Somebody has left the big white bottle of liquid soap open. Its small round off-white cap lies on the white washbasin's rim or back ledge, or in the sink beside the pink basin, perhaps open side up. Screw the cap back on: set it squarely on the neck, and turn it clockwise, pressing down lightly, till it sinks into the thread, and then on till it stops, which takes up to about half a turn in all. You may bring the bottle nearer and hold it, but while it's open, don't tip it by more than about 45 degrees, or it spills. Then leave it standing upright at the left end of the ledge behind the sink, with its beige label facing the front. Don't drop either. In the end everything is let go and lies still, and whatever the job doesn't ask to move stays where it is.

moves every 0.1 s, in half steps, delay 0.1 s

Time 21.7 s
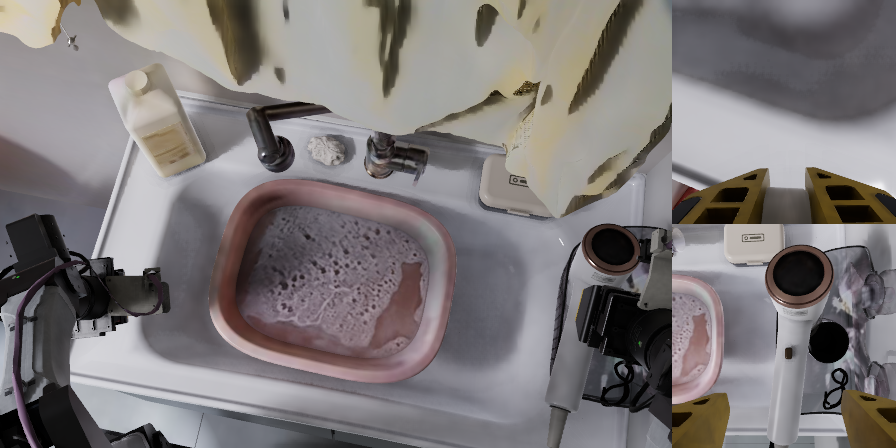C572 R574692289503589545598505483058 L421757305518595524509523403018

R418488489535452528500 L597450520547526454490
R416490490536450530500 L596446518547528454490
R413490491536450530500 L594442513548528456490
R413486491537448529500 L591436512548530456490
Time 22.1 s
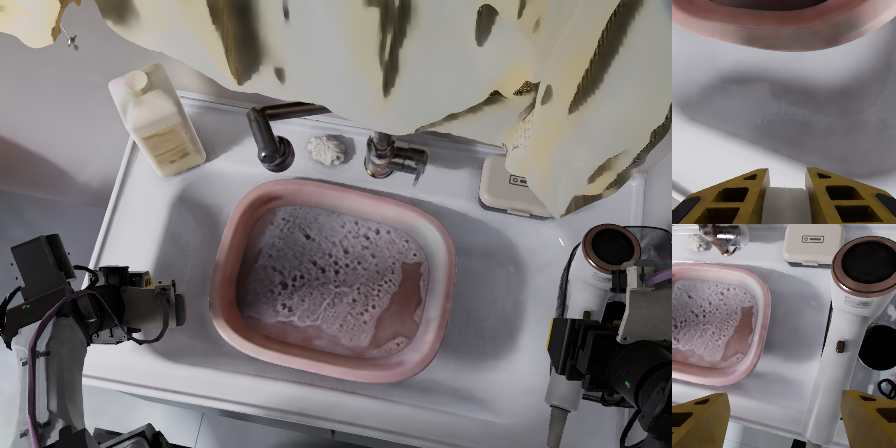C572 R564692285482582554598520503057 L432753306536584540505541409018

R413484491537448529500 L588434506549530458490
R414482489538450531500 L589432502549532458490
R413482487538450531500 L587430502550534460490
R413482482541450532500 L586428505548536461490
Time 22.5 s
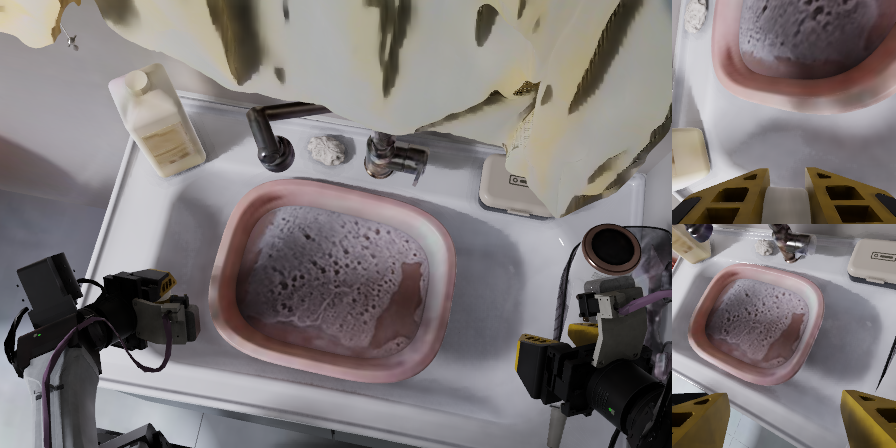C572 R552693283459570558591531527057 L442747307551568552503559419018

R414482484541450532500 L586424516548538461490
R416482483541452532500 L590422523547542463490
R420486492538454531500 L593420530543542463490
R423490500538456531500 L593420537541544464490
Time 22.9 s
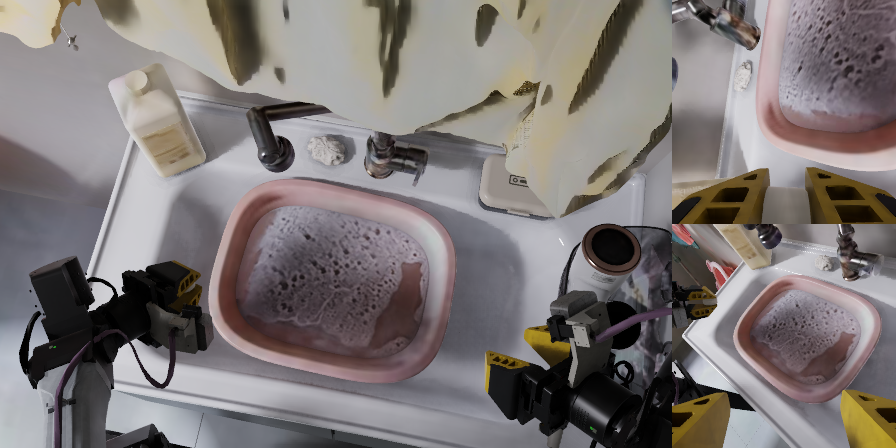C572 R542694280438555556578538549057 L452741309567550555500575433018

R443488504533466525500 L573436526528534470490
R449496514530470524500 L574436519525536469490
R449502523532470523500 L581432514525538469490
R455504518527474521500 L573442506519536474490
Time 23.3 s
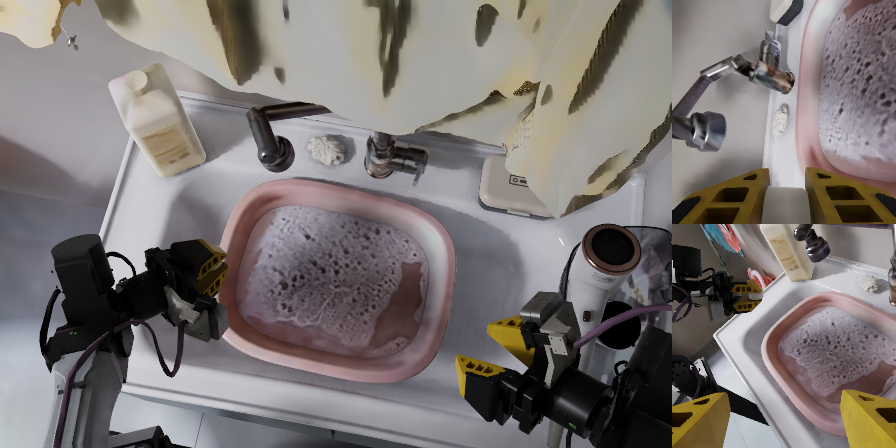C572 R533696281424542550565539565057 L462734315579534550498584445018

R459506525525476522500 L578442498519540474490
R458508532528476523500 L582438491519542474490
R461506524522478521500 L572446489515538476490
R464508527520478520500 L575444481515542476490
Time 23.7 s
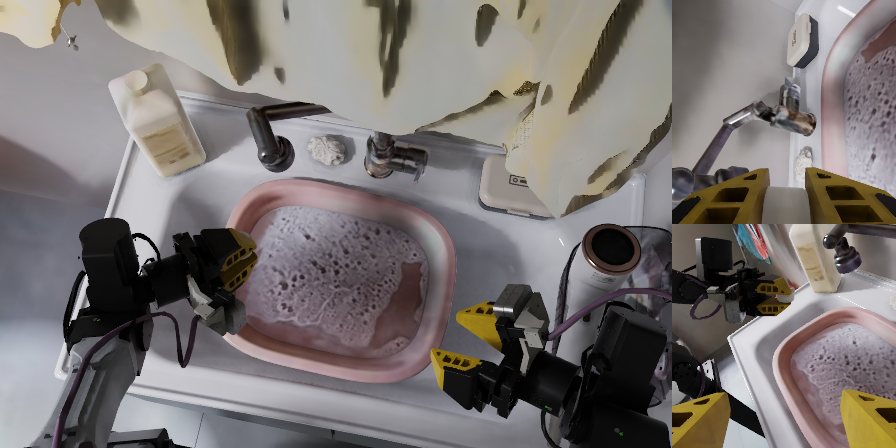C572 R527702285416532544554538575057 L473729316589523540498588453018

R464504532522478521500 L579440475518546477490
R469504523519480518500 L567450474513540481490
R470506520519480518500 L569448464515544480490
R470500525521478517500 L571444459517548479490
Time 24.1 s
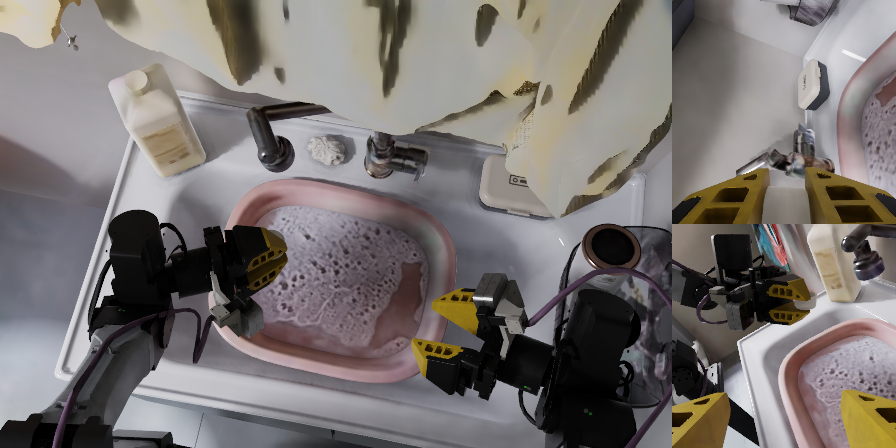C572 R522706289411523539545538581057 L482725315596514526498591459018

R472500515517480514500 L562454463512542483490
R472504515517480514500 L562456452512546483490
R473500512519482513500 L562452448515546484490
R477500508517482512500 L556458453513542485490
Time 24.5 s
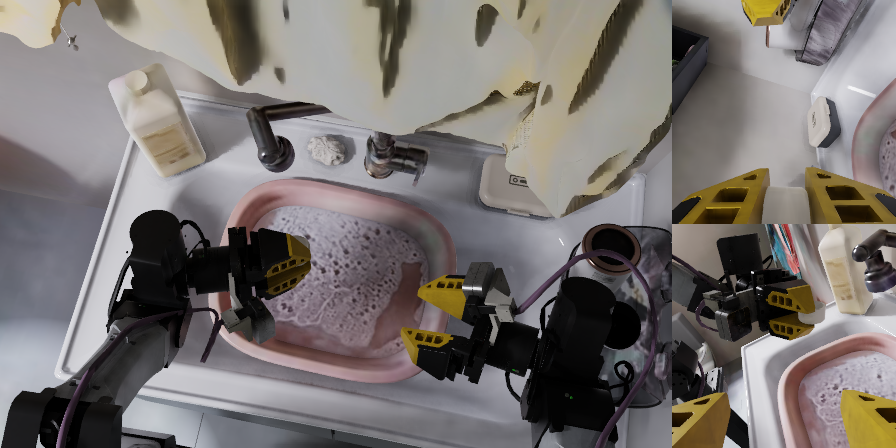C572 R519709293407516533537536586057 L491721310599506510498594465018

R479498507514484511500 L549462449512542488490
R482492504516484510500 L540464453512538488490
R480496500515484509500 L539466451511538491490
R482498499512486508500 L537470455509536491490
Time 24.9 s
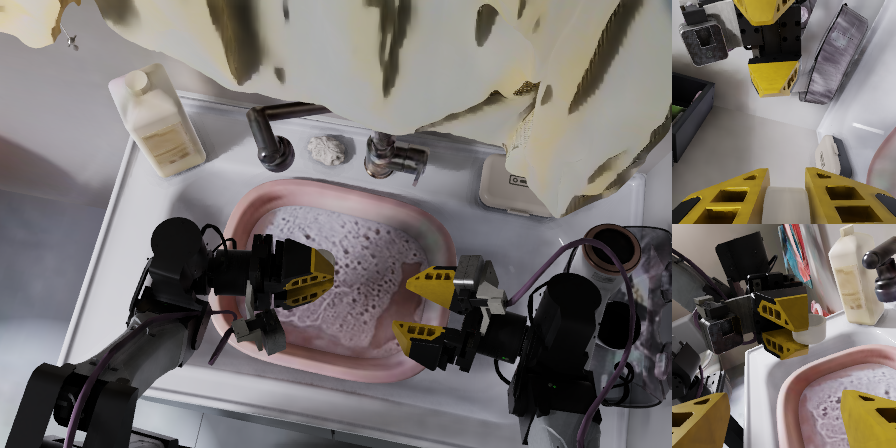C572 R516711295405511529531534589057 L498718304600500494498595470018

R482500499512486508500 L525474469508526494490
R480502500512486508500 L517480479505518496490
R482504499511486506500 L509482487504514498490
R485498496511488504500 L510486489502512499490
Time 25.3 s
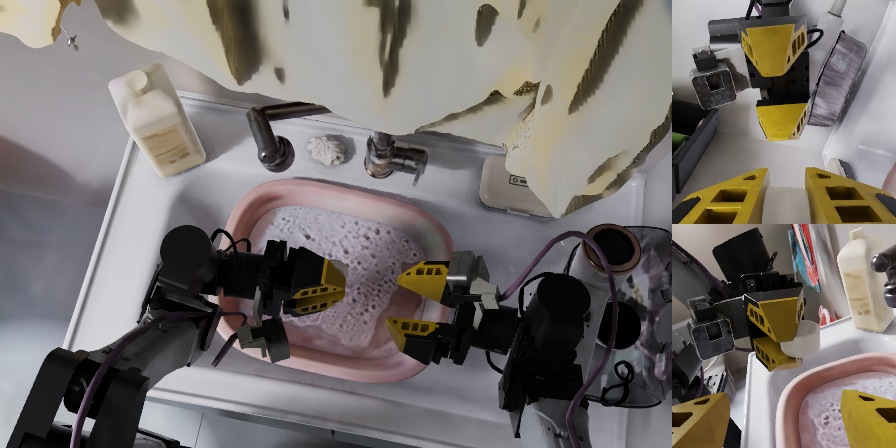C572 R514713297404507525526532591057 L501716300599498486498596473018

R487496495511488504500 L510488489500512500490
R485500496509488505500 L509488491500512500490
R483508497507488506500 L507492492498508501490
R486506493507488506500 L505498496496506502490
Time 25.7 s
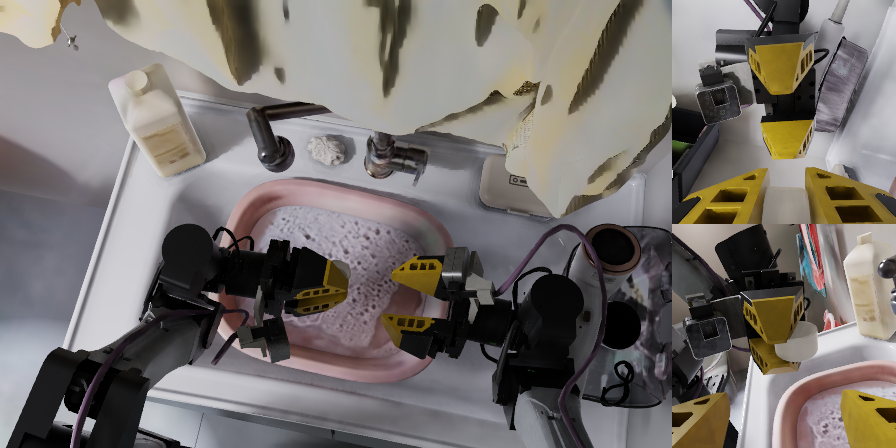C572 R512714298403504522523530593057 L502715300598498483498597475018

R490498492508490503500 L503502497
R493492490510492502500
R494492487507494501500
R495496489504496500500
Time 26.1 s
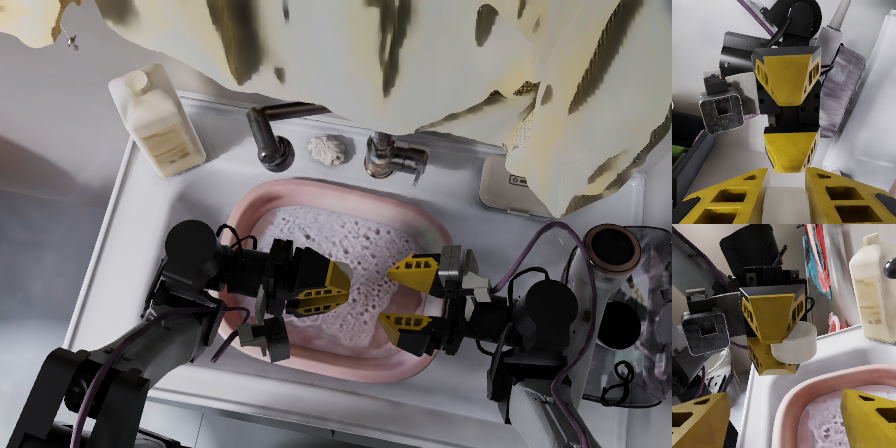C572 R512715299402502520520528594057 L502715299598498480496596473018

R493500490
R494502492
R498500495
hold
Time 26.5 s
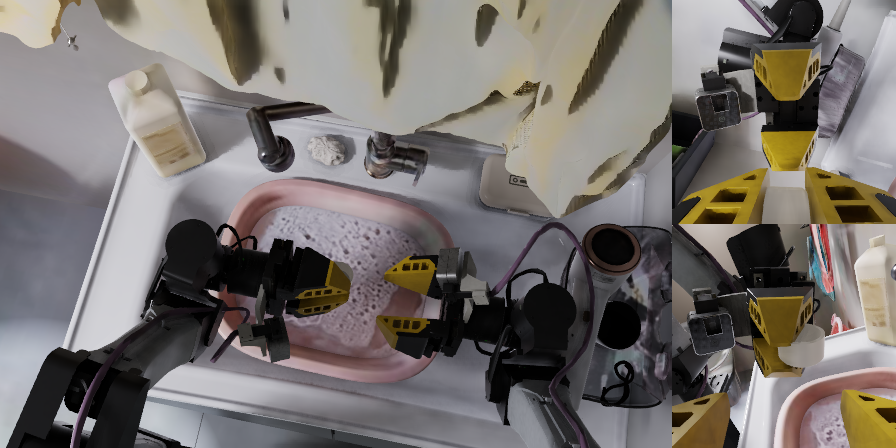C572 R511714298402502519518528594057 L502715299598498480496596473018

hold
hold
hold
R496496502488508499515 L499500503510492498490
R494496505475516498515 L501502506515484495490
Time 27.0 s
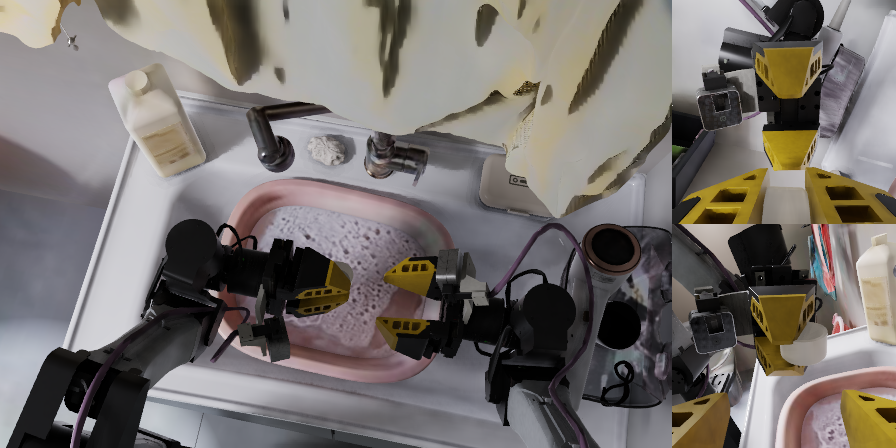C572 R511714297402502518518528594060 L502715299598498480496596473018

R491496509463524497509 L500506509520478495490
R490504518454530496500 L498510510520474495490
R493514523447534495500 L497512512523472496490
R495516527446536496500 L496510515525470497490
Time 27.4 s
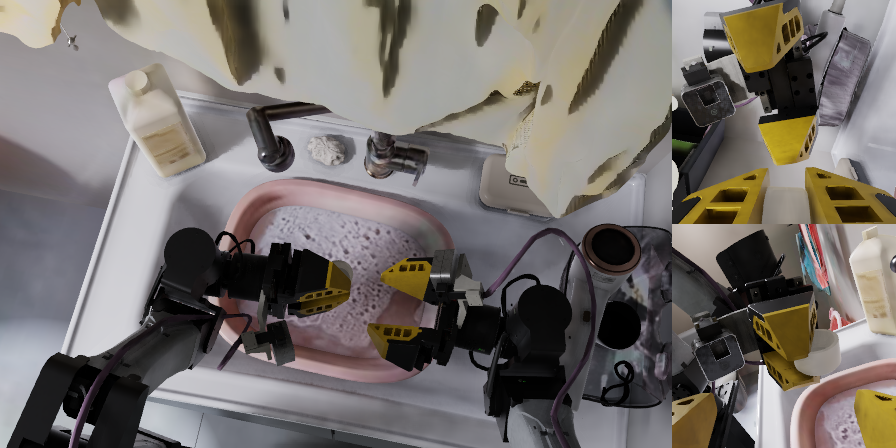C572 R509712296403505525525539589071 L502715300599498487500598481018

R497512528443538495500 L494512516525470497490
R497506528446538496500 L492512517524470500490
R500502529447538495500 L490514516524470500490
R499502527447538495500 L490514516525470502490
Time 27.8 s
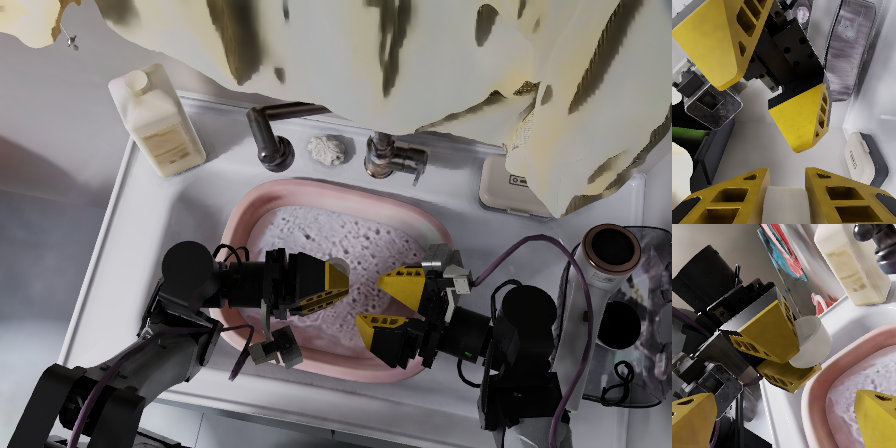C572 R507713297408515536538558572071 L502716302600498499502600493018

R501504526447538493500 L489518514523470503490
R500502524447538493500 L487518515523470503490
R501502522447538495500 L485518516523470503490
R501504522447540495500 L483516516524470504490
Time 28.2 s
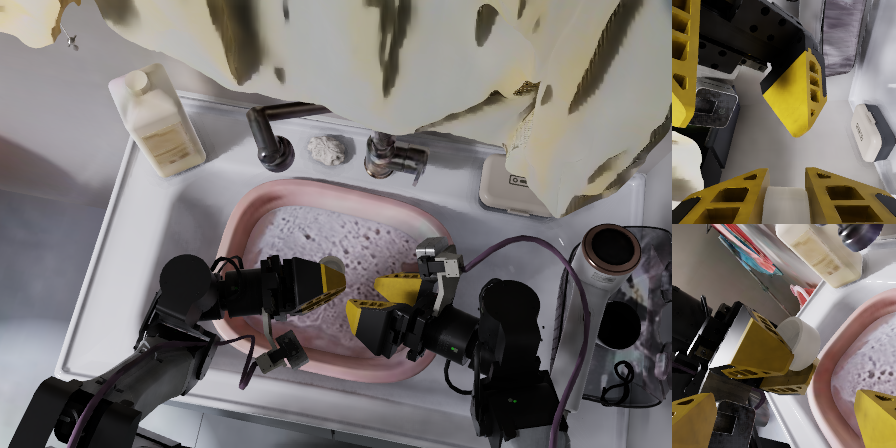C572 R505713299414527544549572550071 L500718303599499511501600504018

R502502519449540494500 L481512515524470504490
R504500518449540494500 L481510515527470505490
R504496518451540494500 L485510511520476504490
R506498517451540494500 L488510508512484503490
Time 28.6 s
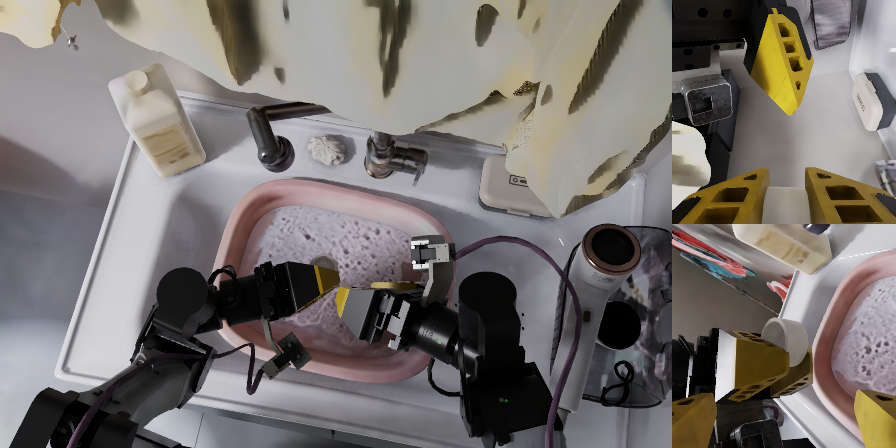C572 R504714300422541548556579523071 L498720305597499523497599515018

R504502518451538494500 L491506504507490501490
R504508518448538493500 L492502501504492500490
R505512515447538493500 L494502501502494499490
R503508512448538493500 L493504499
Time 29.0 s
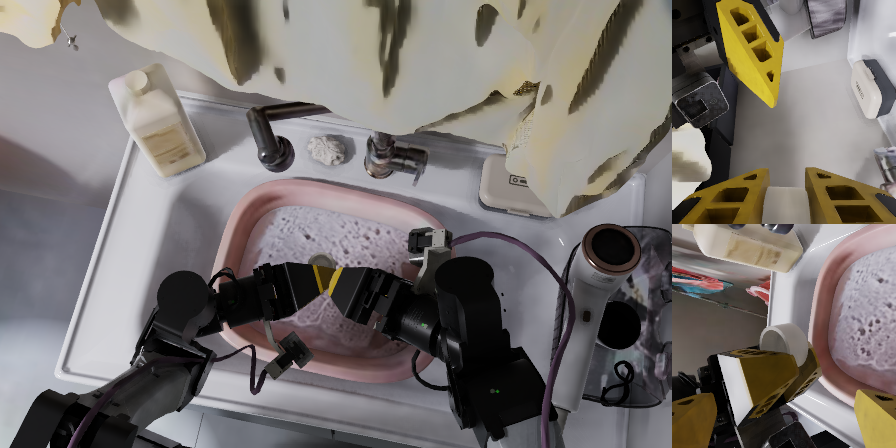C572 R502713302431553548559580497071 L498720306596500526495598518018

R502506510448538493500 L495504498
R502506510450538492500
R504508509450538492500
R505510506450538492500
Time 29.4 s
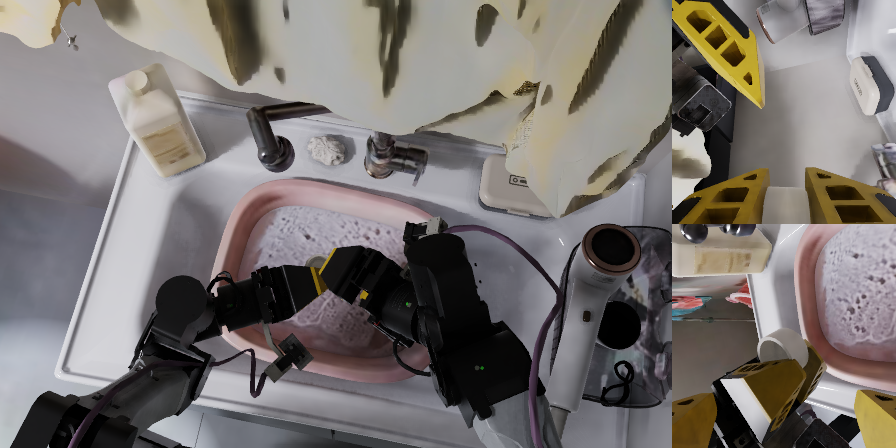C572 R501712303438566544559575470071 L497721306596500528495598519018

R504510505450538492500
R502508504450538492500
R502508504450536492500
R502508504448536491500
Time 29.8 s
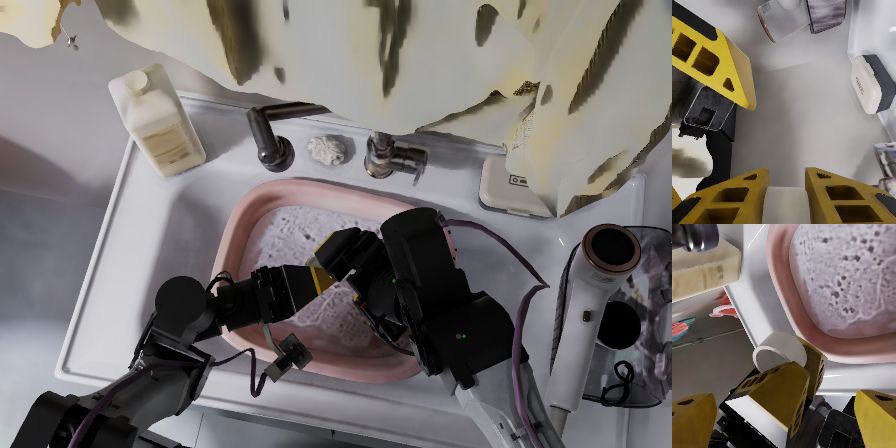C572 R499712304446576536553564445071 L497721306596499528495598519018

R503510501448536491500
R503510497447536489500
R503512492447536489500
R503512492447534489500
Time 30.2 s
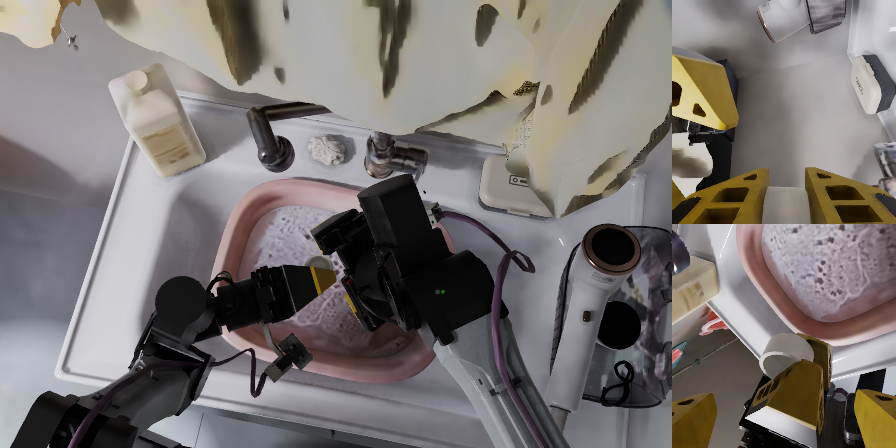C572 R498711305452584526544548425071 L497721306596499528495598519018

R504512489447534489500
R503512488447534489500
R507514486458526490500
R508514483470516492500
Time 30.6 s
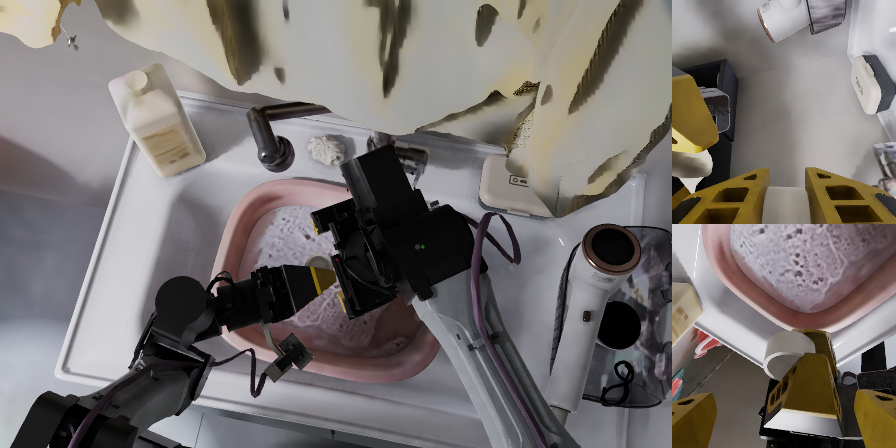C572 R497710307457589514533530410071 L497721306596499528495598519018

R509514481480510494500
R506508489487506495500
R502508495491504495500
R501506497492502497500
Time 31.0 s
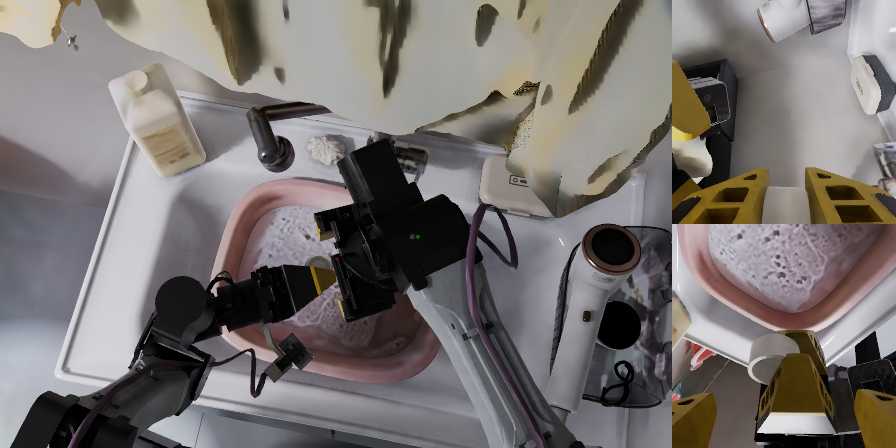C572 R497711305460591509529522407071 L497721306596499528495598519018

R502506499494502496500
R502506499
R502504499
hold
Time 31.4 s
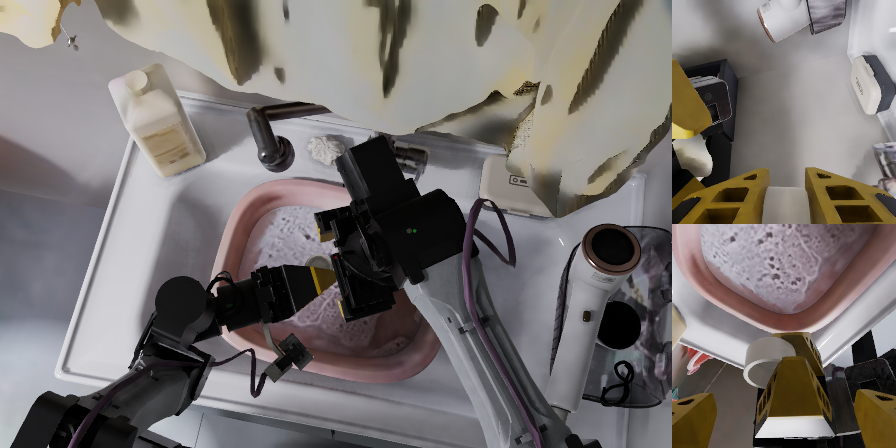C572 R498712304461592507528519406071 L497721306596499528495598519018

hold
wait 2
L500500500457500487508
L500500500416500474500
L500500500380502462500
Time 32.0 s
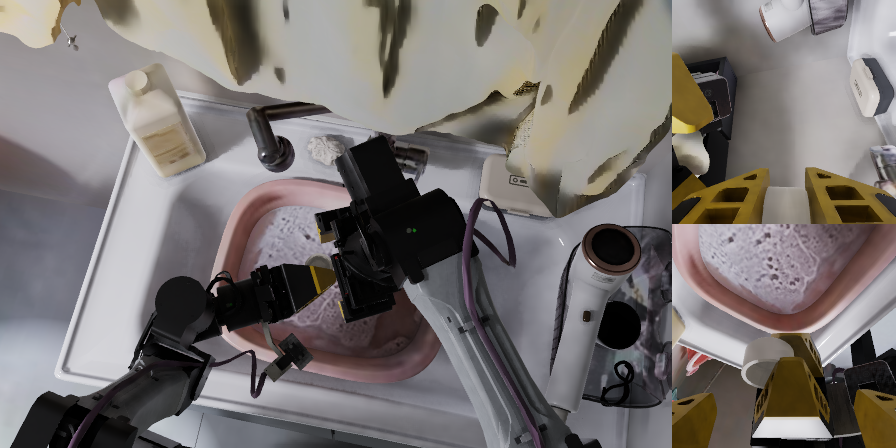C572 R498712304461592506528518406071 L497721306596499528498599510018

L501502502360502458500
L501502502350502456500
L501502502347502453500
L501500502344502452500
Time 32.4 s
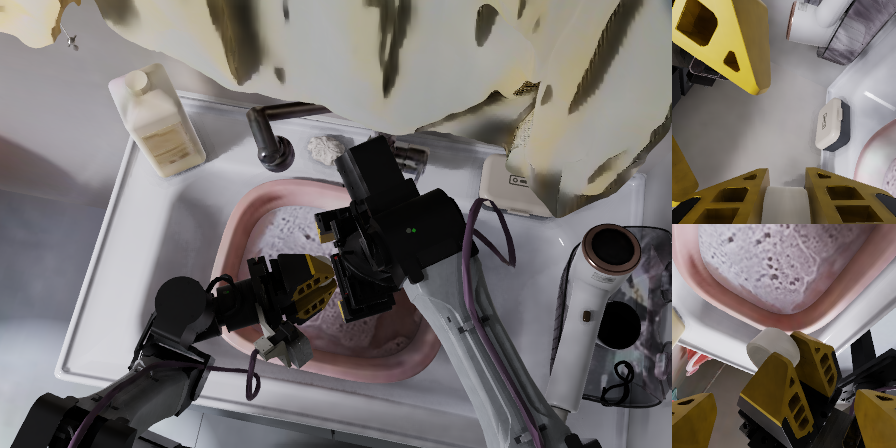C572 R498712304461592506528518406071 L497721305596499529517585449018

L501500502344502452500
L501498502344502452500
L501498502344502452500
L501498502344502452500
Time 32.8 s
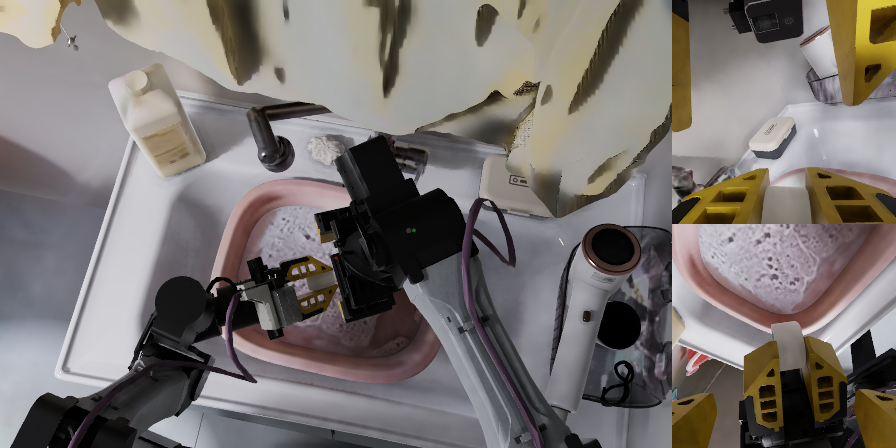C572 R498712304461592506528518406071 L498721304595499531530522407018

L501498502344502452500
L501498502344502452500
L501498502346502451500
L501498502346502451500
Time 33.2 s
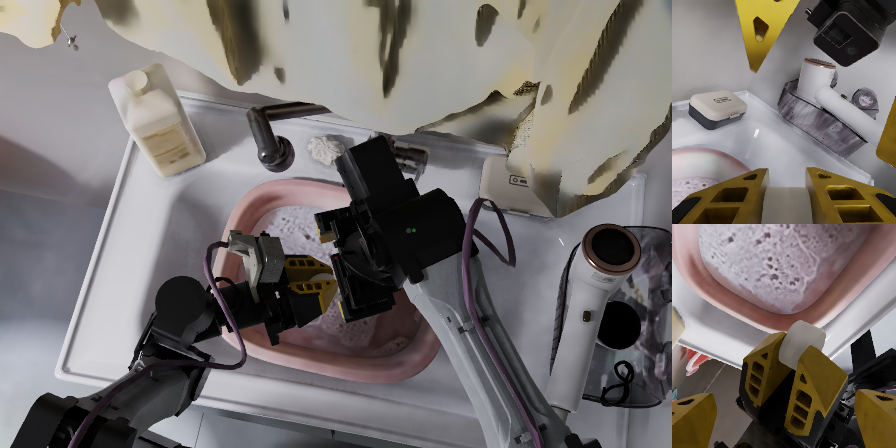C572 R498712304461592506528518406071 L498721304595500531526446420018

L502498504347502453500
L502498504390500466500
L502498504434500480500
L502498504468500488500
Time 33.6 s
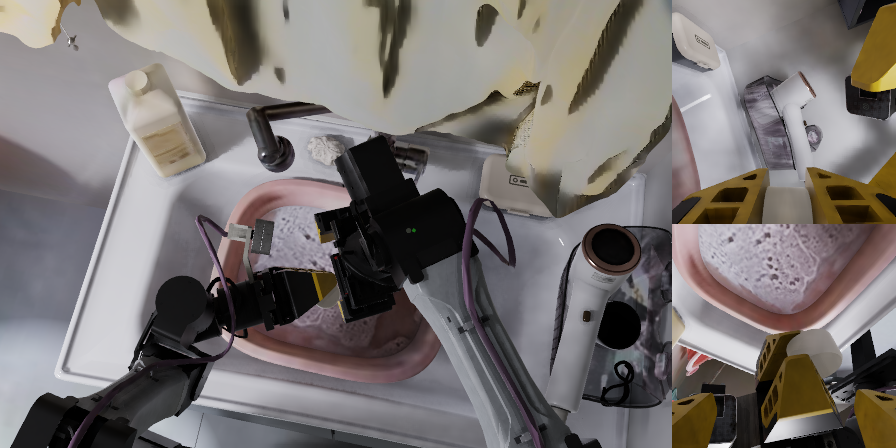C572 R498712304461592506528518406071 L498720303595502531511405472018

L502494504486500493500
L502494504
L502494504
L500494504
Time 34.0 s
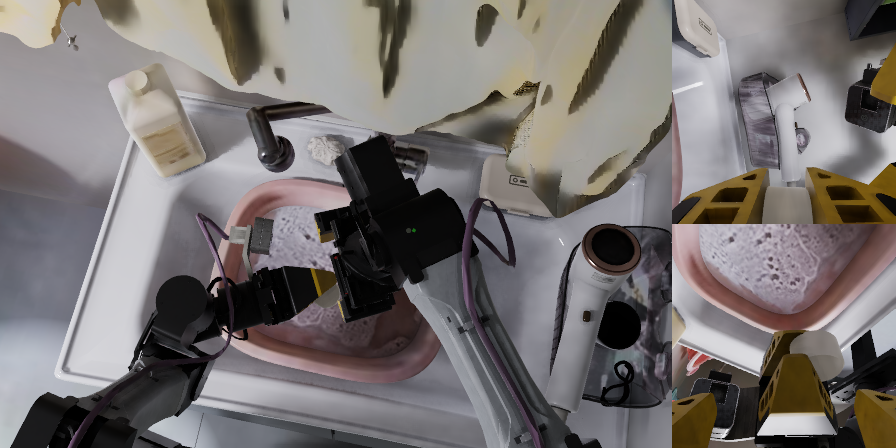C572 R498712304461592507528519406071 L498720303595502531508402484019

L499494503506500499500
L501494502506500499500
L501496502
hold
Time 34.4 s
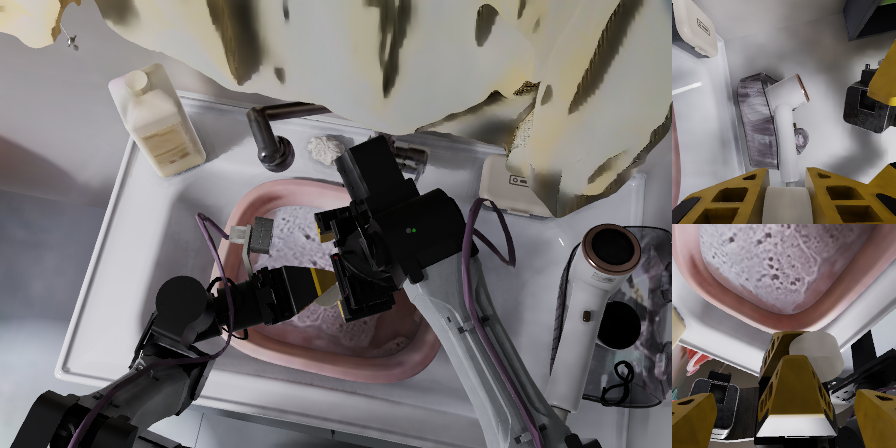C572 R498712304461592507528519406071 L498720304595502531507402483019

hold
hold
hold
R499510494
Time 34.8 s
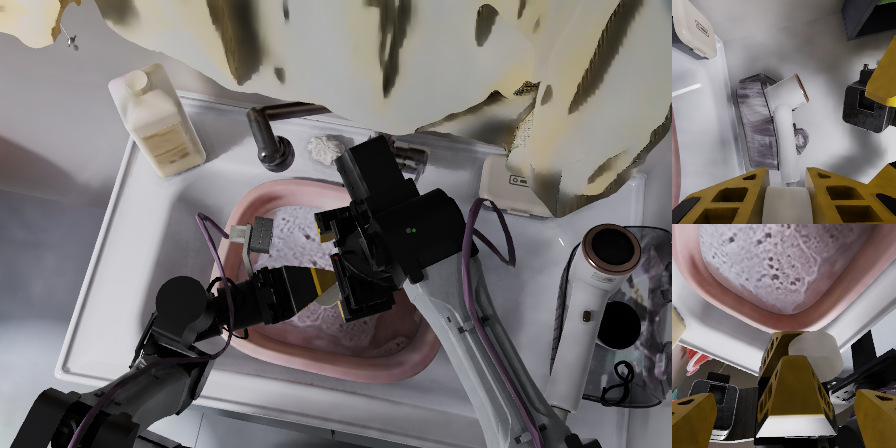C572 R498712304461592507528519406071 L498720304595501531507402482019

R499518487500498500500
R496530482
R497530479
R493522485
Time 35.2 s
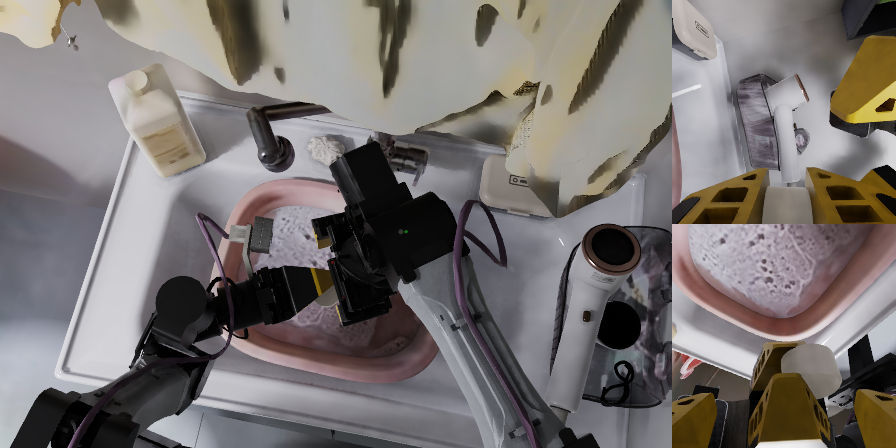C572 R497717303462592504529516406071 L498720304595501531507402482019

R492512493508500503500
R492506497508500503500
R495506498505500502500
R497506497
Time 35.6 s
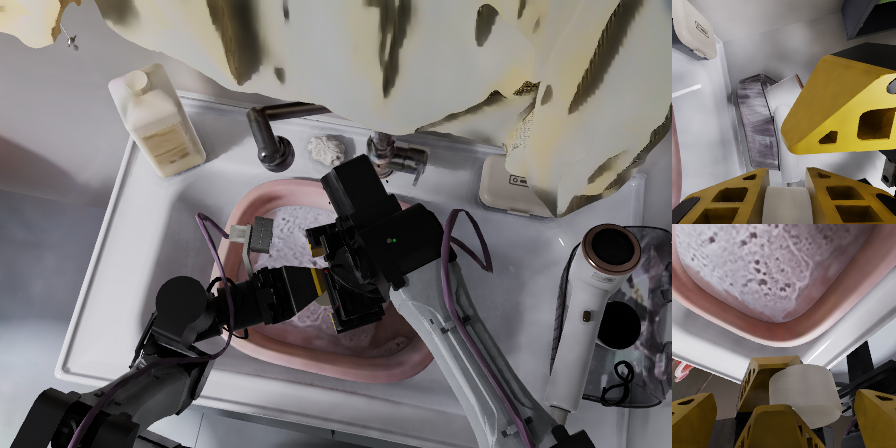C572 R495721303462592504530517406071 L498720304595501531507402481019

R498508496
R501508493
R503504492
R505502491
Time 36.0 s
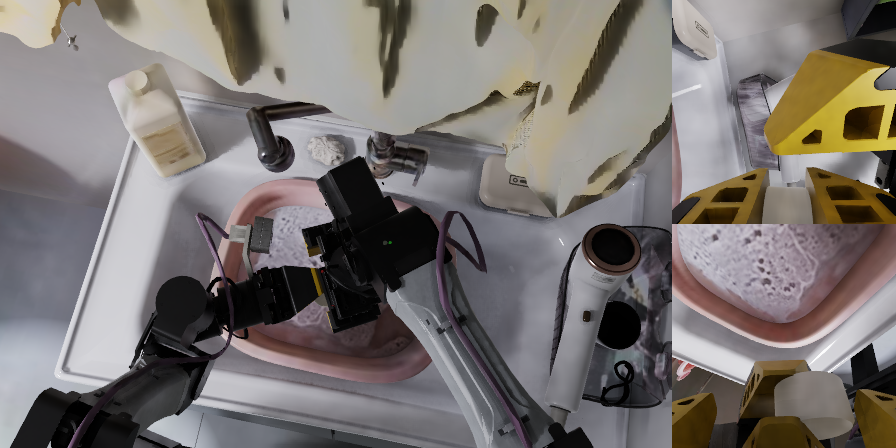C572 R494723303462592505530518406071 L498720304595501531507402481019

R505498491503502501486
R505498491500502500486
R505496491500500500491
R505492491
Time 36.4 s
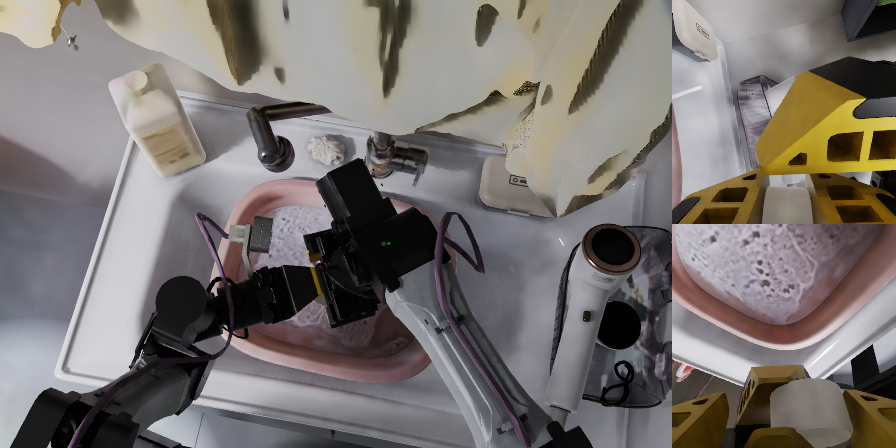C572 R494724303462592505530518406058 L498720304595501531507402482019

R506492493
R504494494
R502494499503500501487
R500498504500500500488
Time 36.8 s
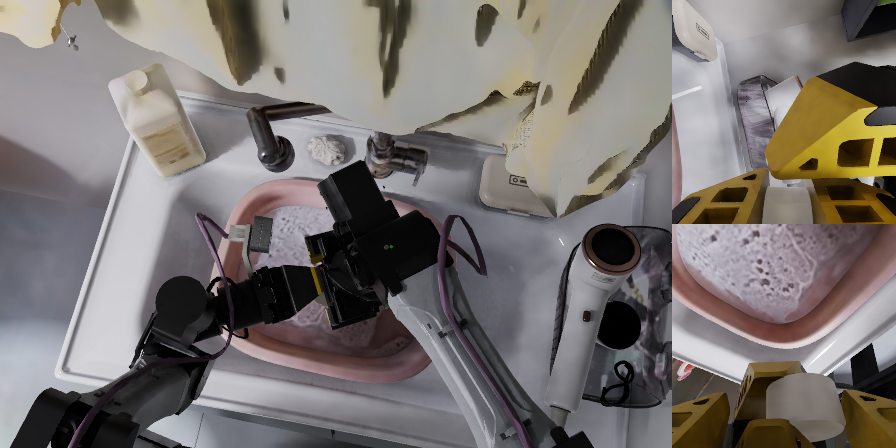C572 R494723302462592506530518406055 L498720304595501532507402481019

R499500507500500500468
R497498512500500500472
R498500510502496499460 L500500500497500499508
R499502503499496498466
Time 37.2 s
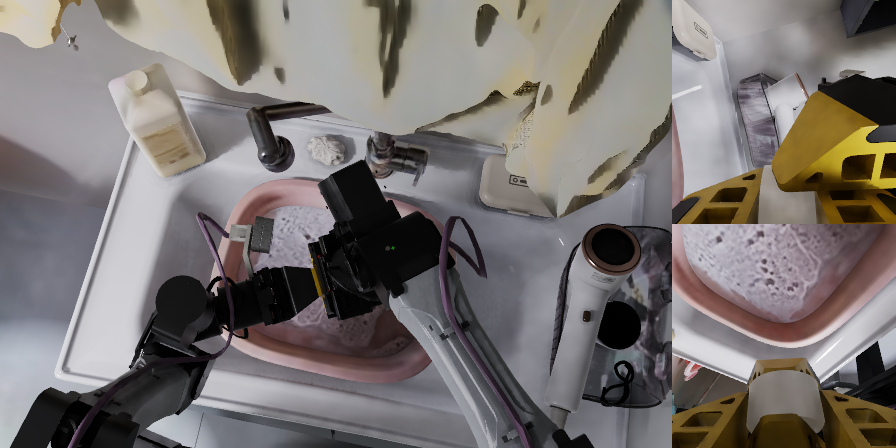C572 R494722303461592508527519406035 L498720304595501530508402480019

R499504503497496499466
R499504503497496499466
R499504503
R499504503
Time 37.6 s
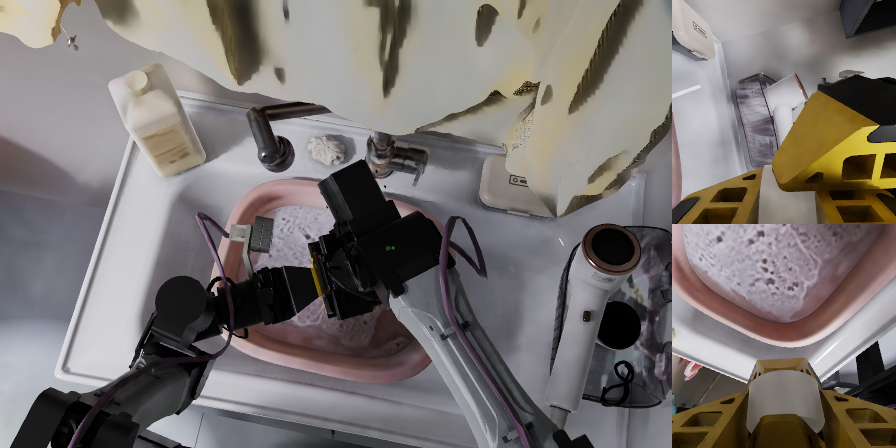C572 R494722303461592508527519406035 L498719304595501530507402480019

R499506503
R499506503
R501506502
R500506500
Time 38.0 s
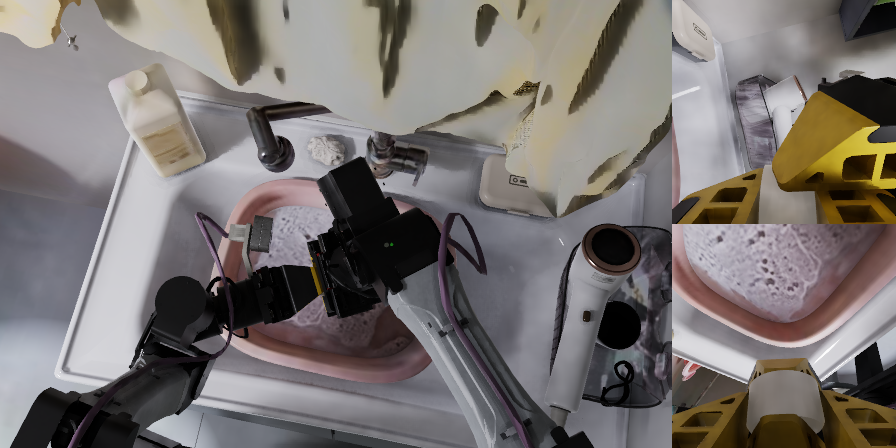C572 R494722304462592507528519406035 L498719304595501531507402481019

R500506500
R499504498
hold
hold
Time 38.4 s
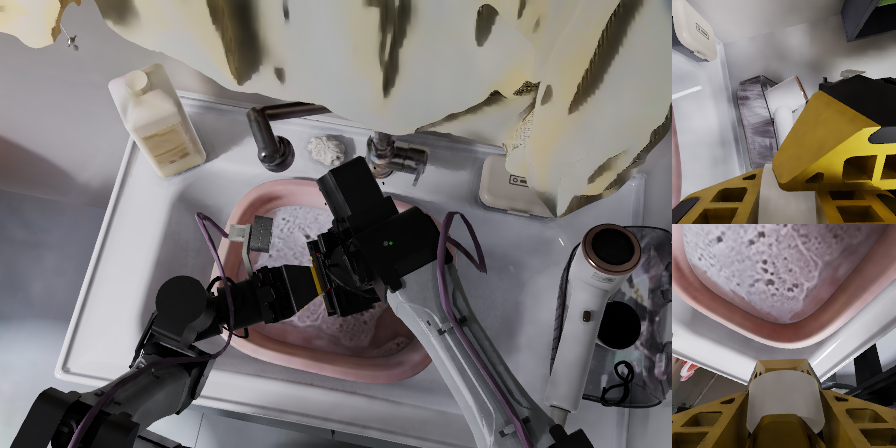C572 R494722304462592507529519406035 L498720304595501531507402482019

hold
L499500498501500502514
L499498498501500502510
L499498498501500502505
